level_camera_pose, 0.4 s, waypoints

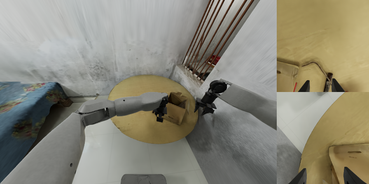R 434 479 315, -14 97 -22, -84 0 54, 44. L 175 598 363, 1 100 0, -97 1 23, 25. Base. Camera 817, 0 67 74, 100 0 0
R609620329486597478416500554044 L544650341501600500403501523025 B500500500

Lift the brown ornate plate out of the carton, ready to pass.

B521498501
